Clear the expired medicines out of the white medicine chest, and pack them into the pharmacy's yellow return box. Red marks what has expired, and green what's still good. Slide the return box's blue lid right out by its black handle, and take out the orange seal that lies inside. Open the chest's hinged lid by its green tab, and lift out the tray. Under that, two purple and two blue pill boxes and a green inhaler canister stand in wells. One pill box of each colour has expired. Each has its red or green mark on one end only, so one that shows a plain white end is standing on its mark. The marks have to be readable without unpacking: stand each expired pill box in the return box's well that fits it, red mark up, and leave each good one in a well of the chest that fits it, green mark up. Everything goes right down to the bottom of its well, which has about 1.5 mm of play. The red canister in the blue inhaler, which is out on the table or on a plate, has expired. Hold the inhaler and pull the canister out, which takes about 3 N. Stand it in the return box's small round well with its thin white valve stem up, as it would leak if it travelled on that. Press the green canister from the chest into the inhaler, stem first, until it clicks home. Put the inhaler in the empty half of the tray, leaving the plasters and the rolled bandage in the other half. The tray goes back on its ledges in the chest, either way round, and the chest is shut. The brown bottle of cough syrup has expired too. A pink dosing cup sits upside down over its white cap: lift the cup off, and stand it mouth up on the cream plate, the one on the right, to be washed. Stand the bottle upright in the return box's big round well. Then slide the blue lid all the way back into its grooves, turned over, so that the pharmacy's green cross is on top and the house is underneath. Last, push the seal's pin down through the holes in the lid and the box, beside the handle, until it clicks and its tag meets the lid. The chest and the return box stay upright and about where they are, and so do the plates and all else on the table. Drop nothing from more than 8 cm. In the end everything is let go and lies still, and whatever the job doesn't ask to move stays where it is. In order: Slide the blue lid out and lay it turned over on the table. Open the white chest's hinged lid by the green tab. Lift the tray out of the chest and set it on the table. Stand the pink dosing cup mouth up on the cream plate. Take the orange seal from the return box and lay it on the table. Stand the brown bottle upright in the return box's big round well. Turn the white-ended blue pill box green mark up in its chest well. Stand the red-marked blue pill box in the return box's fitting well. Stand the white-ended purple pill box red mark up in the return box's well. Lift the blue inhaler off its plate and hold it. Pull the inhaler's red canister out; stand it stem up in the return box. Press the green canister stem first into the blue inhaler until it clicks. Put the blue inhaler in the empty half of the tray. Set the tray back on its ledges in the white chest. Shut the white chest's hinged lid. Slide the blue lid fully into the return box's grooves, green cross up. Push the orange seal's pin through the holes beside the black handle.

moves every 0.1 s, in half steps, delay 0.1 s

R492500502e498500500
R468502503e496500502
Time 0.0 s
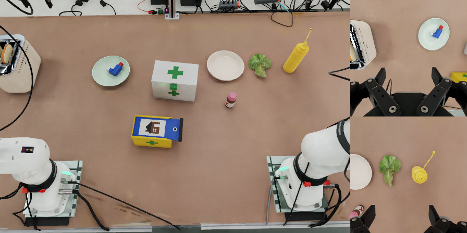C564 R639669453500600498600500498088e633601335 L373660444501600499600499492088e370599325

R430504505500502498500e490500502
R386508507e482500503
R342510503502504496500e476502503
R308512496504504494500e470502503
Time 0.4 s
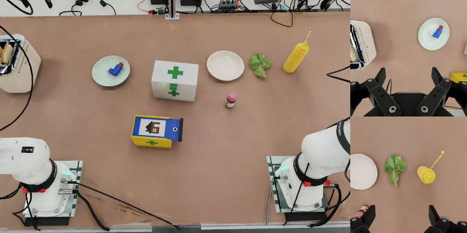C564 R625670453500600498600500497088e631601335 L373660444501600499600499492088e370599325

R280514484506504492500e464502500
R263516466506504490500e460502498
R250518445508504490500e456502494
R241520421510504490500e454502490
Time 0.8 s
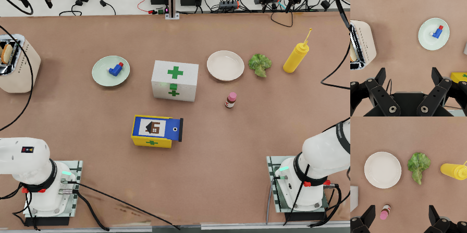C564 R587671448502600499600498496088e625601335 L373660444501600499600499492088e370599325

R240520396512504493500e453502484
R245520373514504495500e453502478
R256518351514506497500e455500472
R273516332516506499500e457500468
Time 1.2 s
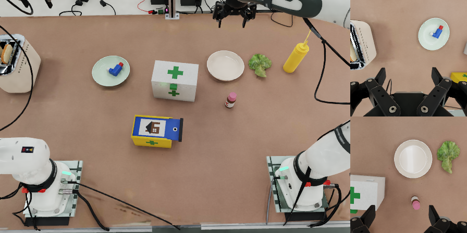C564 R538675423505600504600496494088e617601332 L373660444501600499600499492088e370599325

R294516321516504499500e461502466
R320514318514504501500e466502464
R346514321514504503500e470502465
R373512332512504505500e475500467
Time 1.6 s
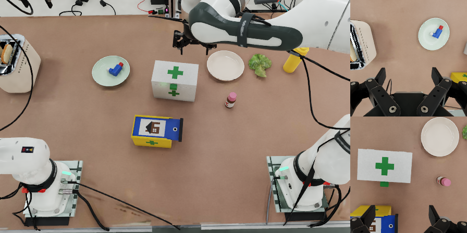C564 R508677391504600508600497493088e611602327 L373660444501600499600499492088e370599325

R399512349512504505500e481500469
R423510375510504504500e487500473
R446508406510504504500e493500480
R468504447508504504500e497500488
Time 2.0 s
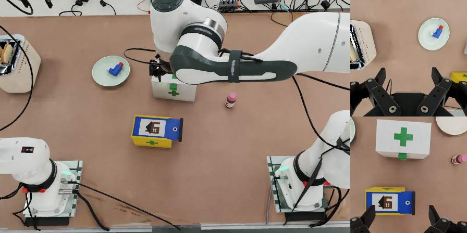C564 R496678369503599511600498492088e608602324 L373660444501600499600499492088e370599325

R485502483506504502500e500500494
R496502508506502502500
R499502516506502502500
R499502514506502502500
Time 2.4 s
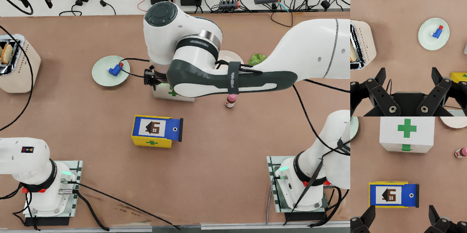C564 R494678365502599512600499492088e607602323 L373660444501600499600499492088e370599325

R499502512
R501500512
R502500508
R502500506
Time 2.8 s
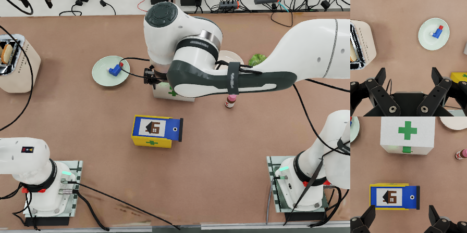C564 R493678367502599513600500491088e607602323 L373660444501600499600499492088e370599325

hold
hold
R504498500
R504498500
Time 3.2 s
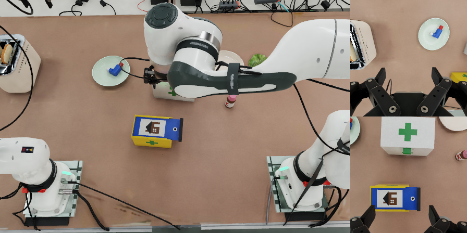C564 R493678367501599514600500491088e607602323 L373660444501600499600499492088e370599325

R504498500
R504496500
R504496498
R502498498
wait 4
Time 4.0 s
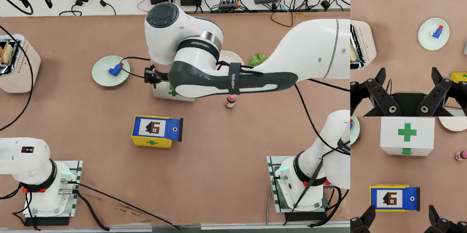C564 R494678367501599514600500491088e608602323 L373660444501600499600499492088e370599325

hold
R504520492498500500460
R511538486496500500460
R519564479494500500460
R525580471490500502470
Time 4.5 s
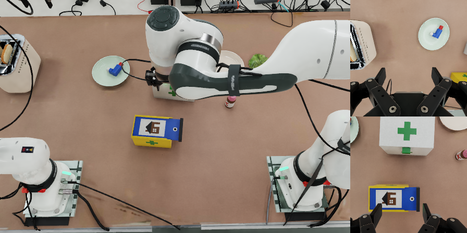C564 R495683367502599514600500491055e608602322 L373660444501600499600499492088e370599325

R527578469490500502485
R528580465488500501492
R530580461486500503500
R528576461486502503500
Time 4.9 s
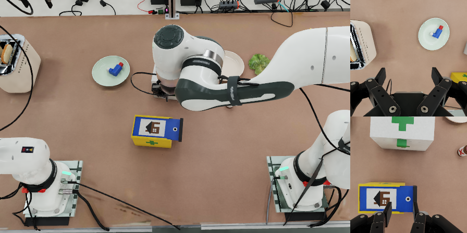C564 R498696363502599511600499492040e610601322 L373660444501600499600499492088e370599325

R528578463484500503500
R528580463484500503500
R526576465486500503500
R523578469486498503500
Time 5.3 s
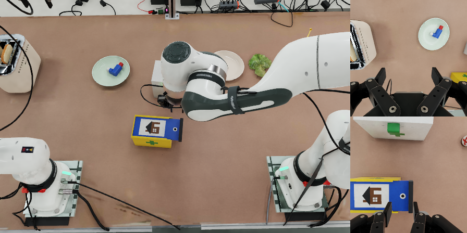C564 R503711358501600506600499492040e610601322 L373660444501600499600499492088e370599325

R519578471486498503500
R515566477488498501500
R507562482490498502500
R499554488492498502500
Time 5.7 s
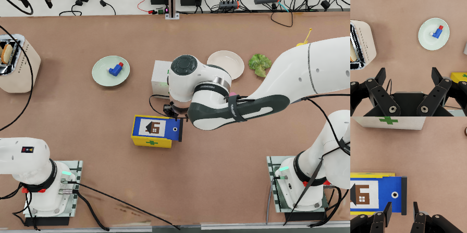C564 R507720355501600504600499492040e610601322 L373660444501600499600499492088e370599325

R490550492492498502500
R488544493492498502500
R486540495492498502500
R486534497492498502500
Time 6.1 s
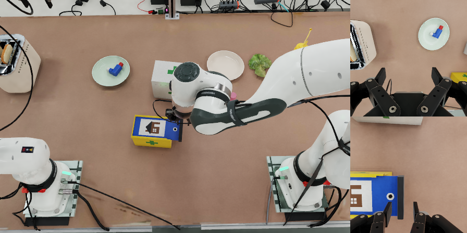C564 R508726355500600503600500492040e608602323 L373660444501600499600499492088e370599325

R486530497494500500500
R486528499494500500500
R486528499494500500500
R486528499494500500500
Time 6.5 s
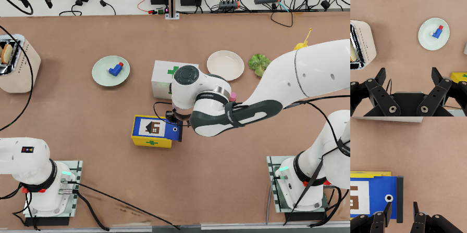C564 R508729354501600503600500492040e607602323 L373660444501600499600499492088e370599325

R486524499494500502500
R486518499494500502500
R486512499494500502500
R488508499494500500500
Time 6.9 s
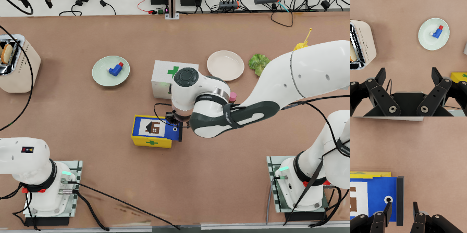C564 R507731355500600503600500492040e606603323 L373660444501600499600499492088e370599325

R488508497494500500500
R488508497494500500500
R488508499
R488506501
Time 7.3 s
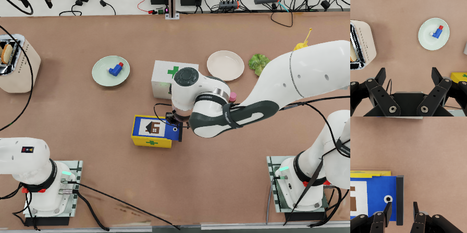C564 R507731354500600501600500492040e605603324 L373660444501600499600499492088e370599325

R488502503
R490500502
R494498502
hold
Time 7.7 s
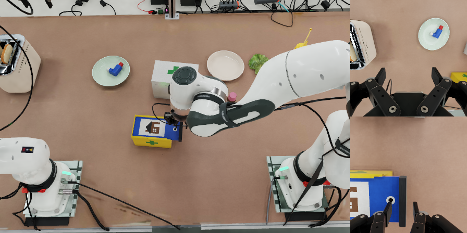C564 R506732355500600500600500492040e604603324 L373660444501600499600499492088e370599325

hold
R504498498
R506498498
R506498498
R506498498
R506498498
R504498498
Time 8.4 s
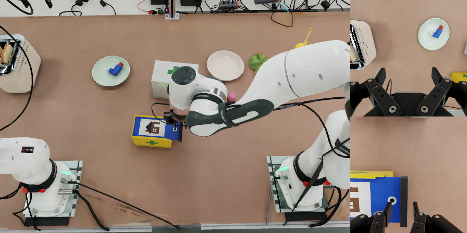C564 R505732355500600500600500492040e603604324 L373660444501600499600499492088e370599325

R504498498
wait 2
R502510498
R500522498
R500534498
R500546498
R498542500
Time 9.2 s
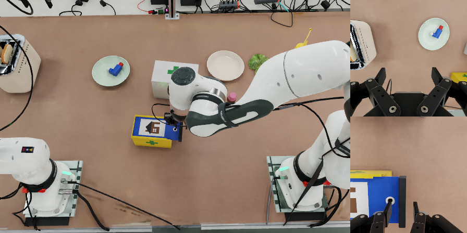C564 R506734354502600500600498492040e602604324 L373660444501600499600499492088e370599325

R494532500
R506520500502500504487
R518512499502500504487
R536510498502500504488
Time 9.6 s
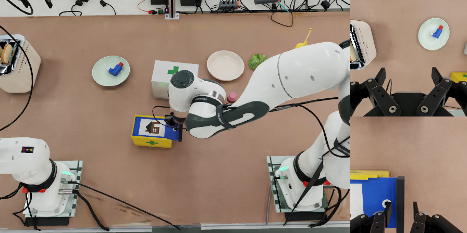C564 R507737354503600499600497492027e601605325 L373660444501600499600499492088e370599325

R554506498
R568502497
R580498496502500506500
R584496494502500506500
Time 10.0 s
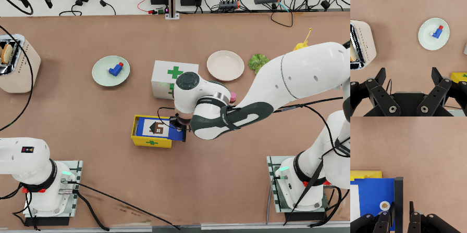C564 R514739354503600499600497492027e605603324 L373660444501600499600499492088e370599325

R586496494502500506500
R584496494502500506500
R578496495502500506500
R562496497502500506500
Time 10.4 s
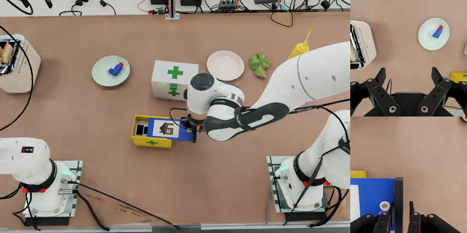C564 R525739353503600499600497493027e612601322 L373660444501600499600499492088e370599325

R554498496504500506500
R548498498504500506500
R544500498504500506500
R540502502
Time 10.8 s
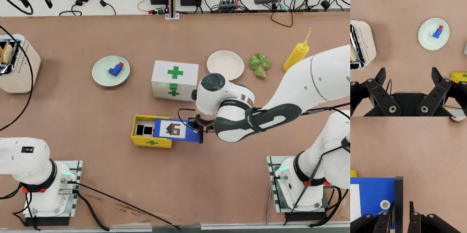C564 R530738352502600499600498492027e618599321 L373660444501600499600499492088e370599325

R538502502
R538502504
R538504504
R538504502
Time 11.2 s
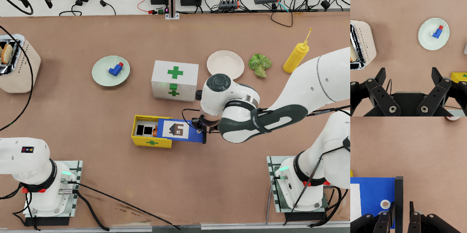C564 R534738352502600499600498492027e621599320 L373660444501600499600499492088e370599325

R536502502
R532502501
R528502503
R524502505
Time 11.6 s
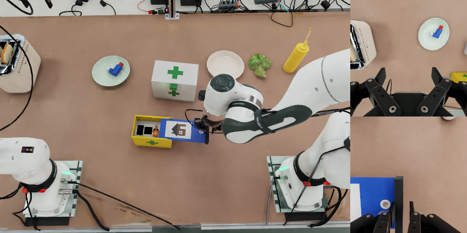C564 R536738351501600499600499492027e623598319 L373660444501600499600499492088e370599325

R520504505
R520504505
R518504505
R516504503
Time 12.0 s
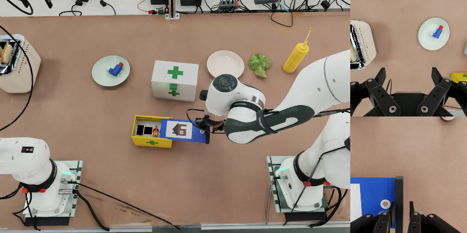C564 R537738352500600500600500492027e624598319 L373660444501600499600499492088e370599325

R512502503
R506502500
hold
hold
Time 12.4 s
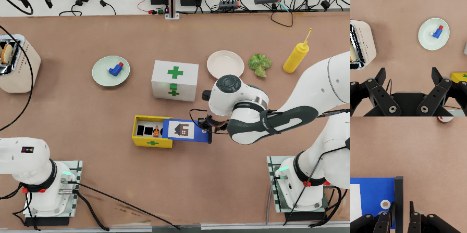C564 R539738352500600500600500493027e625598319 L373660444501600499600499492088e370599325

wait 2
R500506500498498500500
R504510498
R506510498
R508510498
R516510497500498498473
R524508495500498498473
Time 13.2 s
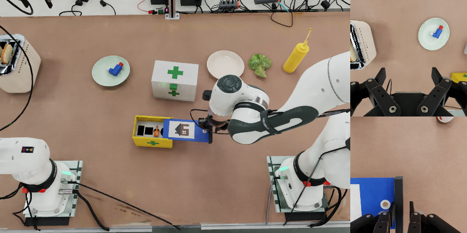C564 R540739352500600501600500493020e626598318 L373660444501600499600499492088e370599325

R534506496500498500474
R542502496498498500486
R554496494498498500486
R560490495498498500486
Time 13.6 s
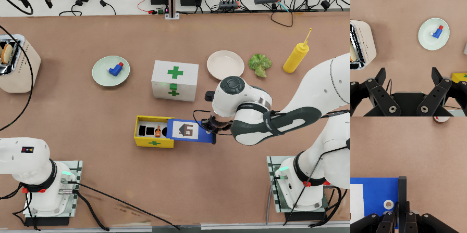C564 R544740352500600500600500494014e630598317 L373660444501600499600499492088e370599325

R554470494
R544450496
R524430505
R501414514
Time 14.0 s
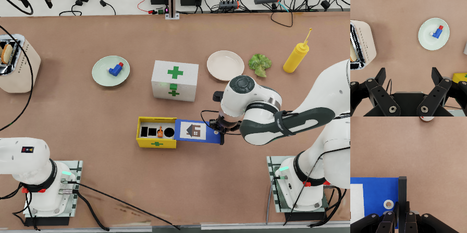C564 R551737350502600499600498493014e637598315 L373660444501600499600499492088e370599325

R472416535500496506490
R454424554498494508490
R435438573496494508490
R422448583494494508490
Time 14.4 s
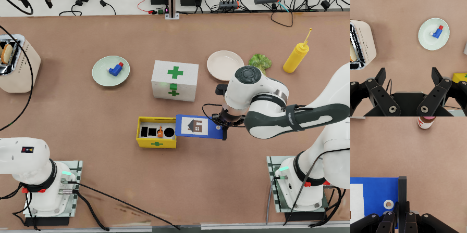C564 R550727355499600499600501495014e642599314 L373660444501600499600499492088e370599325

R414458586494494506490
R425474567492496504490
R419478563492496502490
R415478564490496504490
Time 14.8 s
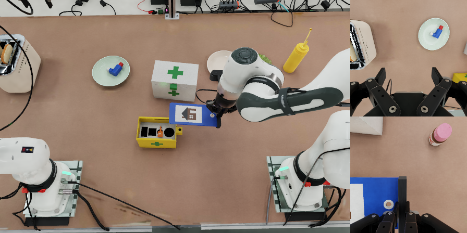C564 R543723365496600498600504498014e638598317 L373660444501600499600499492088e370599325

R407472572490496506490
R417474562490496504490
R415474564490496504490
R411474566490496506490
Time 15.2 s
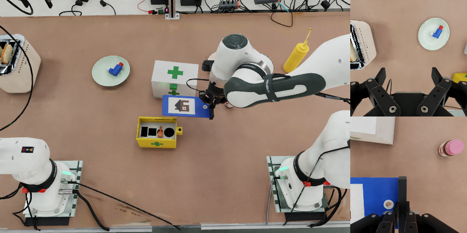C564 R536720374495600495600505500014e629598321 L373660444501600499600499492088e370599325

R405470572490494508490
R415474560492496506490
R415474564492496506490 L514504497500500494460
R411474564490494508490 L528510493500500490460
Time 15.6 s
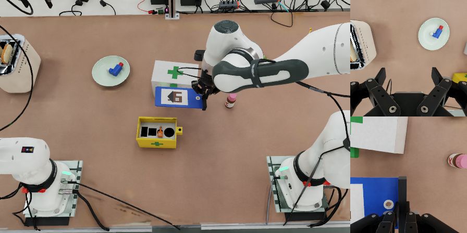C564 R528717383493600493600507501014e621599325 L373660444501600499600499492088e370599325

R405472572490494508490 L540514490501498484460
R415476562490494508490 L538514490501500486474
R411476564492494508490 L553516484501498480491
R407476566490494510490 L569518479503498474500
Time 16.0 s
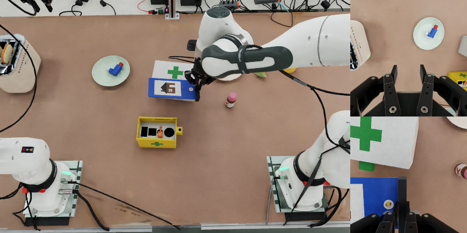C564 R521714392491599490600510503014e614601329 L378662444508600498599492493045e370599325

R401472570489494512490 L581522474503498468500
R411476558492494510490 L565518471503498474500
R409476562491494516490 L570516465505500474500
R405474564489494520490 L576516461505500470500
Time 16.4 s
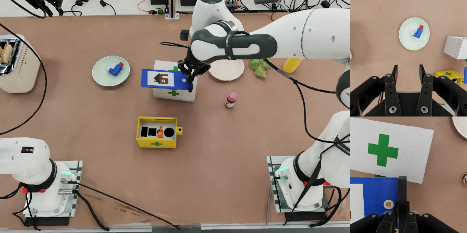C564 R514710401487599488599513504014e606604333 L389666442522598497597478495044e371599324

R403468570489494524490 L588518460505500466500
R411468566491494530490 L590522456506500464500
R417472556493494534490 L592524456506498462500
R426474543493496534490 L590522456506498464500
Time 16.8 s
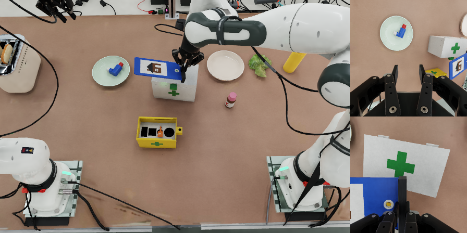C564 R506707412475596484596526505014e602607338 L404671439541591498591458496044e371599320

R437476529494498538490 L588522456506498464500
R443476524498498542490 L590522456506498464500
R449478518500500544490 L588520456506498464500
R462482506500502544490 L588520458506498464500
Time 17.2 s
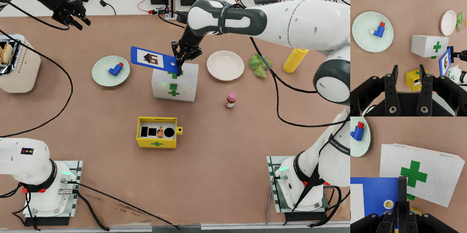C564 R502705417459590483591542504014e603608340 L418675435558582498581442497044e371598318

R474480495500502544490 L588520458506498464500
R483476487500502544490 L586520458506496464500
R487470485502504544490 L588520458506496464500
R491468486502506544490 L588520458506496464500
